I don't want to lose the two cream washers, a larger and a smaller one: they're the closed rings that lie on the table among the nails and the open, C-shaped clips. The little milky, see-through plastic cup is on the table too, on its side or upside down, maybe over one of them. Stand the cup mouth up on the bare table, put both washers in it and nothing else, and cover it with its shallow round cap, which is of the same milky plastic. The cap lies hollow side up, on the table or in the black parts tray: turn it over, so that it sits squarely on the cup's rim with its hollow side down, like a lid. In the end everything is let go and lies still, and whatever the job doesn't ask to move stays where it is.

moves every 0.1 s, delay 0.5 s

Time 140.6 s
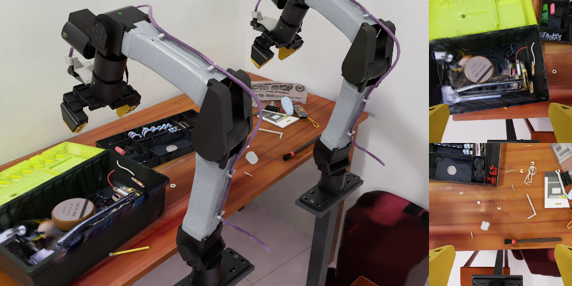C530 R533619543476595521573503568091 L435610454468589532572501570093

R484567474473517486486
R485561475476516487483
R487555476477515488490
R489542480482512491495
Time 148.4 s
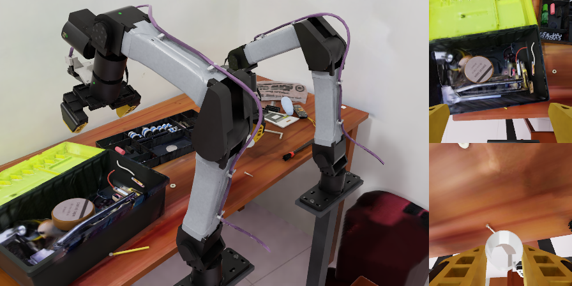C530 R521665526503598480589506544028 L435610454468589532572501570093

R448484504533495532500
R445480505533495533500
R444483505533494532500
R444486504534493530500
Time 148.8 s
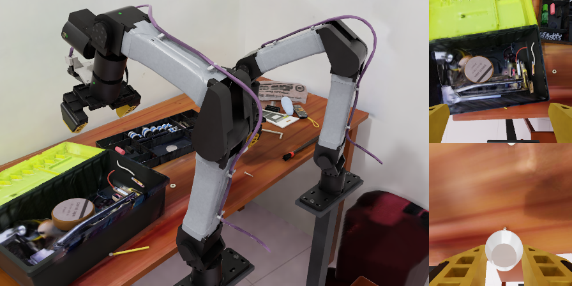C530 R513667518485599506581509558028 L435610454468589532572501570093

R444482502534493531500
R442476502534493533500
R444474502532494534500
R446472502529495534500
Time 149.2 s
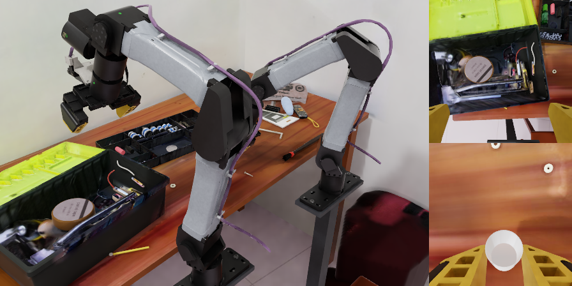C530 R505669514467591526573507568028 L435610454468589532572501570093

R453475502524496531500
R459476502519498529500
R468477503513499525500
R474479502508500521500
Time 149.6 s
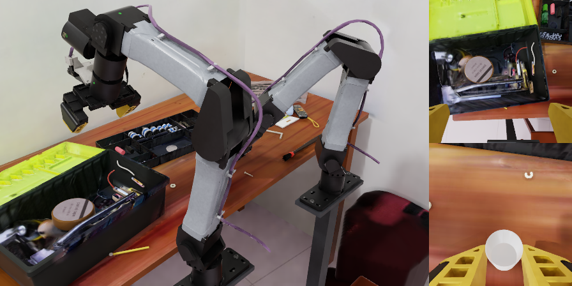C530 R495674512447573544563499578028 L435610454468589532572501570093

R479478502505501518500
R482479501504501515500
R486480501502501514500
R488480500500502513500
